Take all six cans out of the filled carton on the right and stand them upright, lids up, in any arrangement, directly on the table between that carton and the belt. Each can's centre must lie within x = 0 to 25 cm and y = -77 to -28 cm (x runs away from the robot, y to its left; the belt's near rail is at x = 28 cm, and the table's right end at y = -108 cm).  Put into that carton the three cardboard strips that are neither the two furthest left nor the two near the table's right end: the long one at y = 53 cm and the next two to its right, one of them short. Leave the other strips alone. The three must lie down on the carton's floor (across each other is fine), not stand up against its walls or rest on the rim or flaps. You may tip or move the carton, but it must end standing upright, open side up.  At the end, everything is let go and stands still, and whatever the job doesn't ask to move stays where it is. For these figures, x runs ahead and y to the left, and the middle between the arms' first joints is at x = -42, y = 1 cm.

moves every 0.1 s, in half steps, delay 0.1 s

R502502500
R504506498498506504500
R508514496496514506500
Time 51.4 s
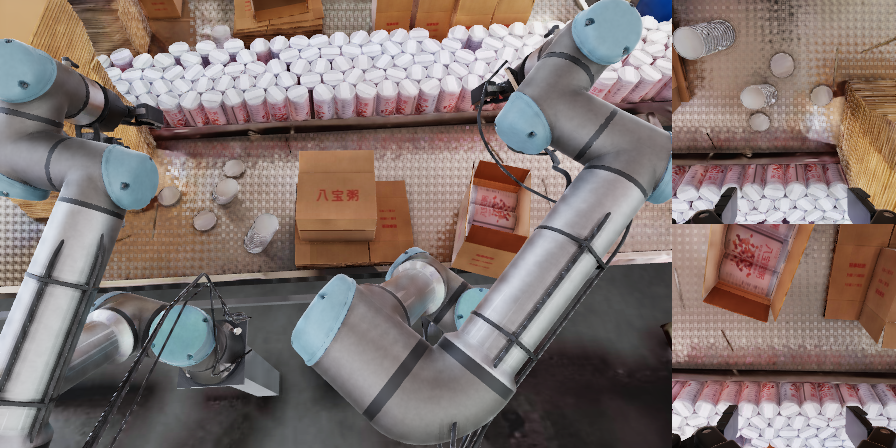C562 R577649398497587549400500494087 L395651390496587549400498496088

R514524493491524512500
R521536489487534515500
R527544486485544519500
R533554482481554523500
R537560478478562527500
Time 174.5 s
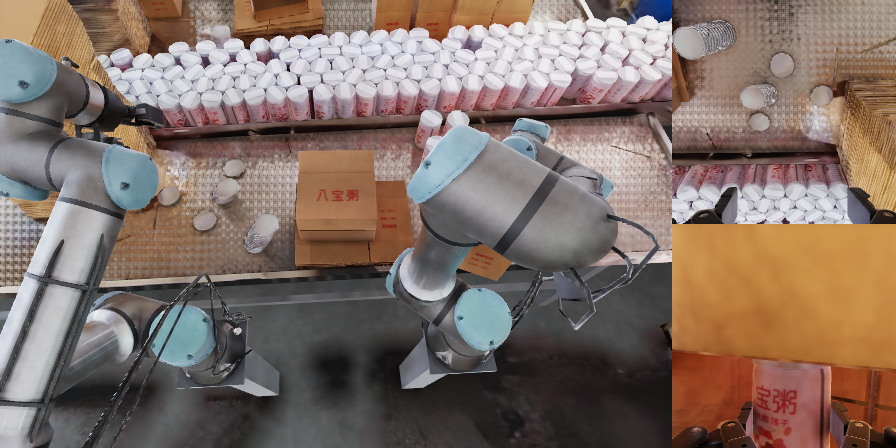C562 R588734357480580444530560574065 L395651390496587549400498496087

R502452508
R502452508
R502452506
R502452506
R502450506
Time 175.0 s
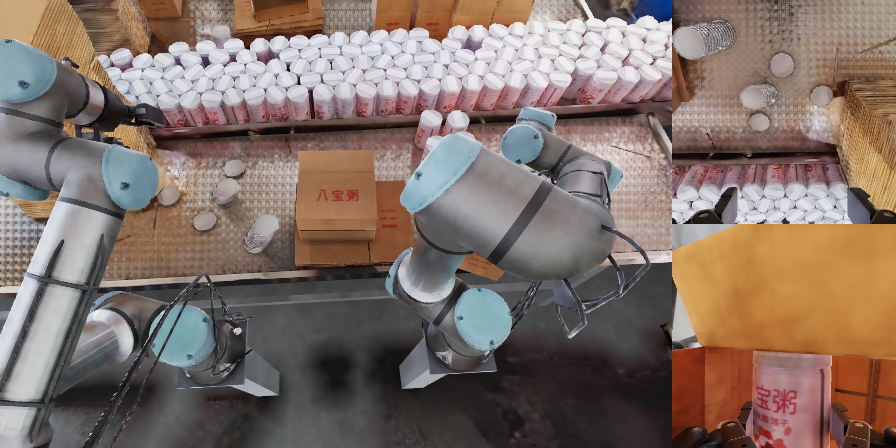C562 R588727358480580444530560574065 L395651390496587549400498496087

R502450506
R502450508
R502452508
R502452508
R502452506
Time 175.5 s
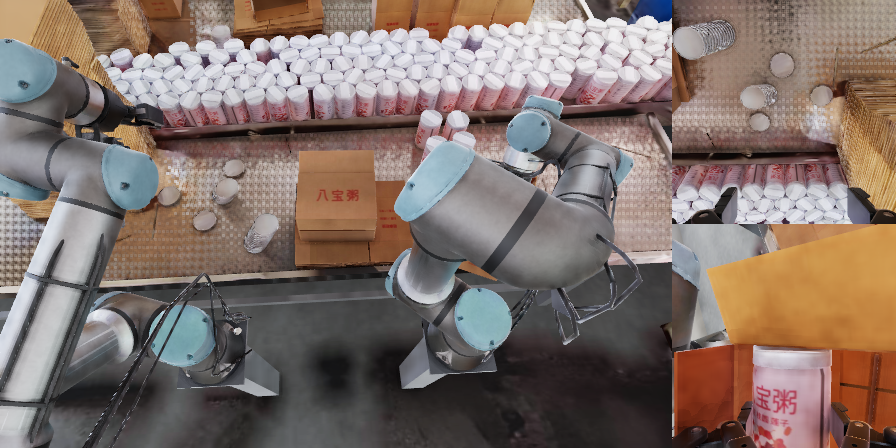C562 R588720360480580444530560574065 L395651390496587549400498496087

R502452506
R502452506
R502452508
R502452508
R501452510502502502490
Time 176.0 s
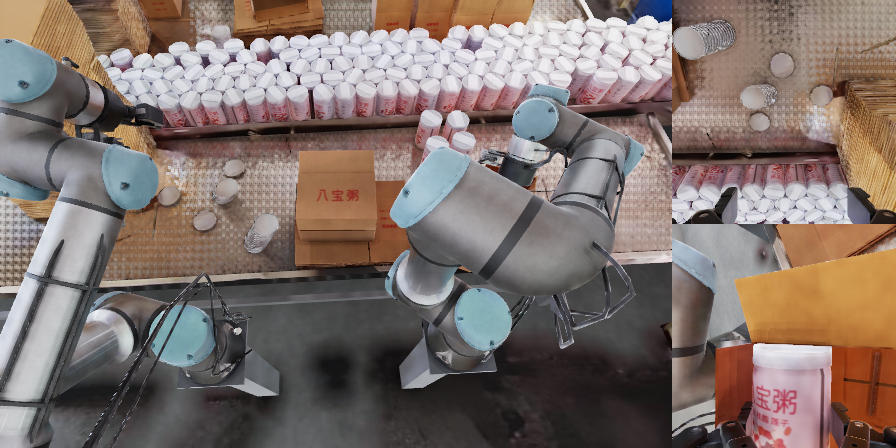C562 R589712361480580444530560574065 L395651390496587549400498496087

R501452512504502504490
R501454516508506506490
R503456518511506511490
R503458522515510513490
R503460526517512515490
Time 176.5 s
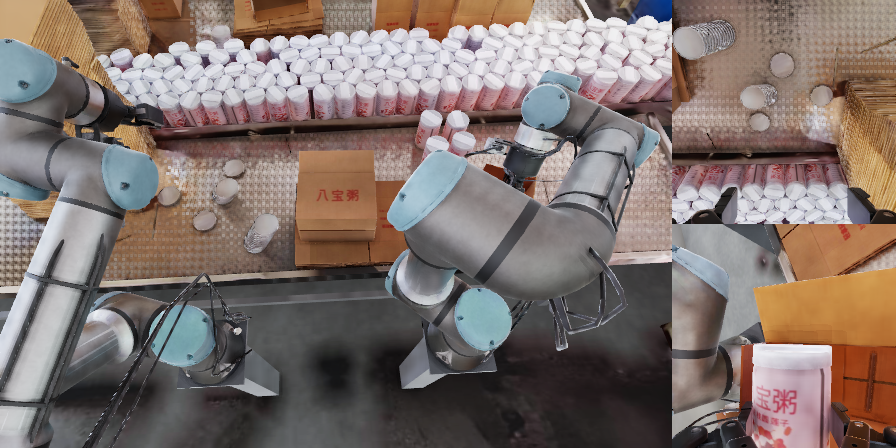C562 R589705363476581447530558576065 L395651390496587549400498496087

R502460528521512517490
R502462530523514519490
R502462530523514519490
R502462532523514519490
R502462532523514519490
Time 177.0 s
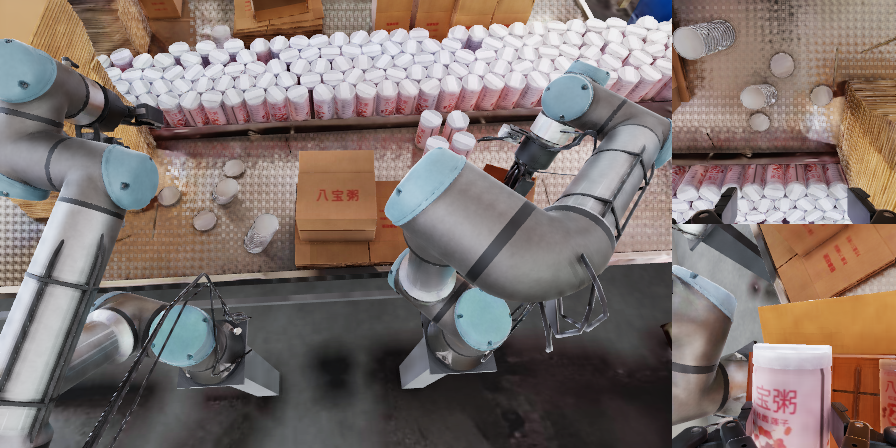C562 R589699367465584458530552580065 L395651390496587549400498496087

R502460532525514519490
R502460532525516519490
R502460532525516519490
R502460532525516519490
R502462532525516519490
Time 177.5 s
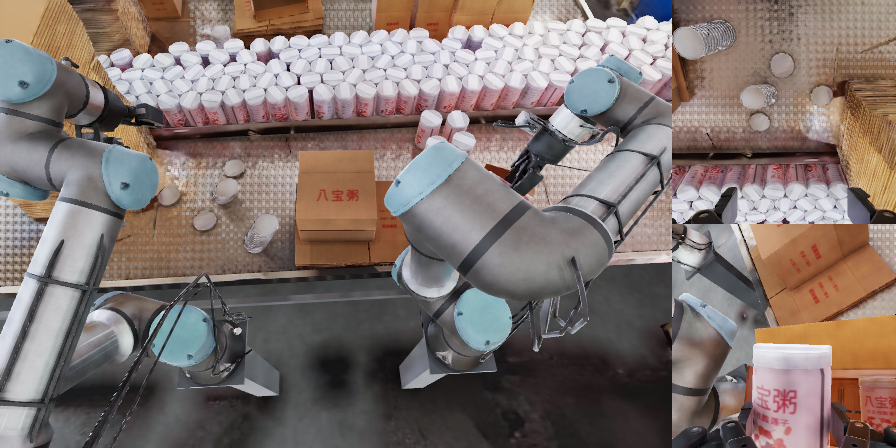C562 R589693372453584472531545584065 L395651390496587549400498496087

R502462532525514519490
R502462532525514519490
R502460532523514519490
R502460532523514519490
R502460532523516519490
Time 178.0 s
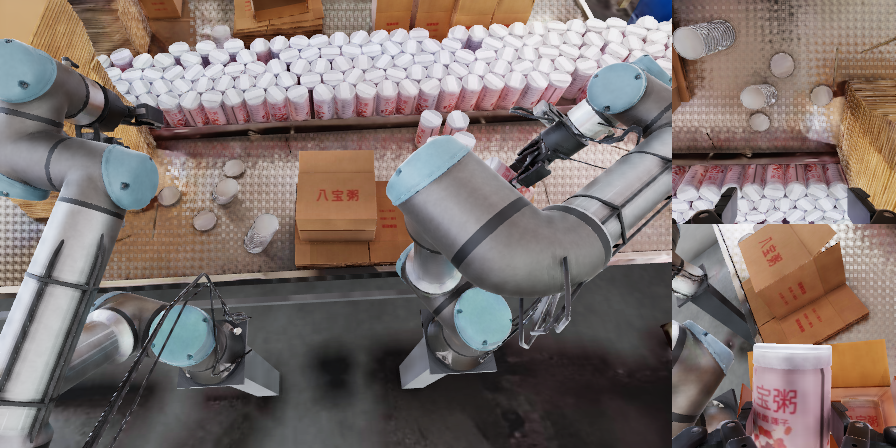C562 R589688377443581486533538586065 L395651390496587549400498496087

R502460534525516519490
R502460534525516521490
R502460534525516521490
R504460532525514519490
R504460532525514519490
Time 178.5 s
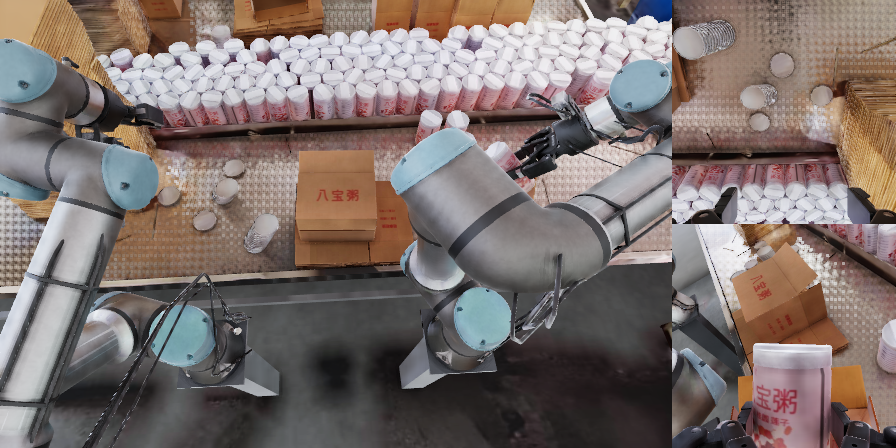C562 R589681382434575501537531588064 L395651390496587549400498496087

R504460532525514519490
R504460532525514519490
R504460532523516519490
R504460532523516521490
R504462534523516521490
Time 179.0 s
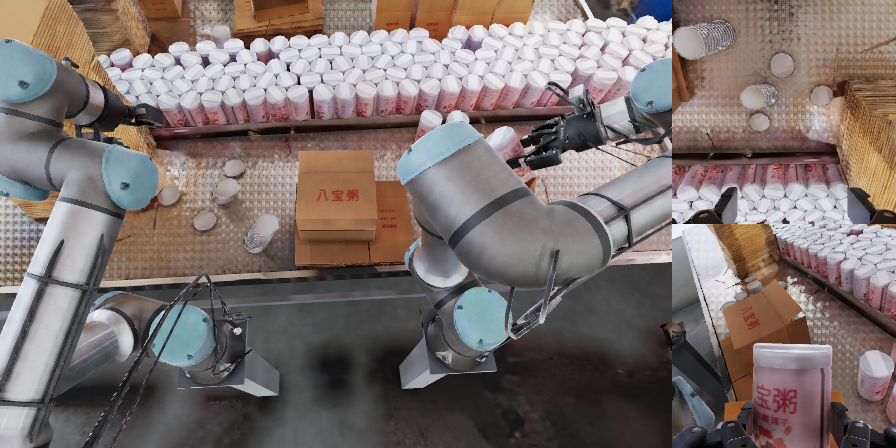C562 R589675387428567516541523588064 L395651390496587549400498496087

R504462534525516521490
R505470526519512515490
R503480518513508511490
R503488510508504506490
R502496504
